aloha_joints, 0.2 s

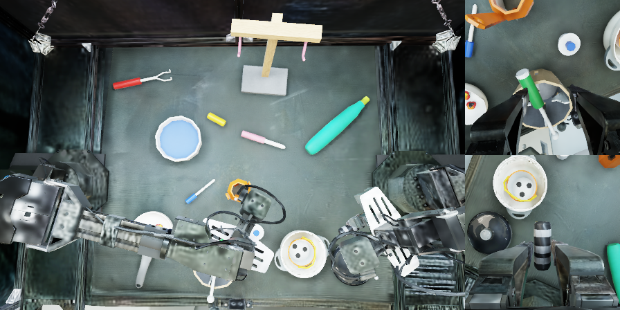R joints 17 -34 34 3 71 -8, -82 -240 214, -13 28 -95, 90 43 0, 19. L joints -14 25 -22 1 86 -79, -118 8 155, 1 -2 -100, -43 -90 1, 44. Camera -3 -5 843, 11 3 -99, 1 -100 -3
[-0.241, 0.436, -0.379, 0.010, 1.500, -1.375, 0.68, 0.304, -0.601, 0.602, 0.047, 1.238, -0.136, 0.29]

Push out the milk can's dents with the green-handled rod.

[-0.246, 0.380, -0.279, 0.009, 1.470, -1.517, 0.67, 0.304, -0.601, 0.602, 0.047, 1.238, -0.136, 0.00]
